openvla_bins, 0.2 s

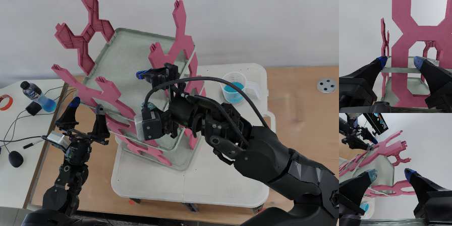R -57 -47 624, -75 -36 56, -7 -80 -60, 66. L -208 -27 775, 23 -96 -13, 88 27 -39, 67. Camera 993, -23 -46 -86

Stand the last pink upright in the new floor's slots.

128 128 128 128 128 128 180 125 141 131 128 128 128 187
